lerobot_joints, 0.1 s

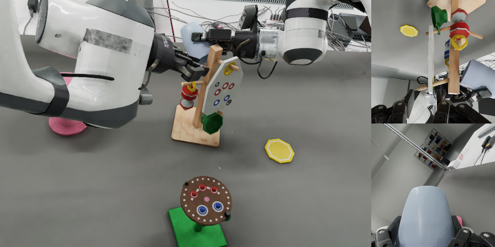R joints 42 29 -13 -105 119 123 -82, 590 13 295, 21 97 -15, 57 -24 -79, 72. L joints -27 -6 -22 -132 -109 162 -69, 417 35 353, 34 -80 -49, 89 44 -10, 34. Camera -116 197 787, 63 -19 -75, -13 -98 14
{"right_j1.pos": 42.1, "right_j2.pos": 29.0, "right_j3.pos": -13.1, "right_j4.pos": -104.6, "right_j5.pos": 119.2, "right_j6.pos": 123.3, "right_j7.pos": -81.9, "right_grip.pos": 84, "left_j1.pos": -26.8, "left_j2.pos": -6.3, "left_j3.pos": -21.6, "left_j4.pos": -131.7, "left_j5.pos": -109.4, "left_j6.pos": 162.5, "left_j7.pos": -69.0, "left_grip.pos": 39}

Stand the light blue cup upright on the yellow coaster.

{"right_j1.pos": 42.3, "right_j2.pos": 26.8, "right_j3.pos": -13.3, "right_j4.pos": -105.3, "right_j5.pos": 117.8, "right_j6.pos": 124.0, "right_j7.pos": -80.5, "right_grip.pos": 37, "left_j1.pos": -26.8, "left_j2.pos": -6.3, "left_j3.pos": -21.6, "left_j4.pos": -131.7, "left_j5.pos": -109.4, "left_j6.pos": 162.5, "left_j7.pos": -69.0, "left_grip.pos": 40}
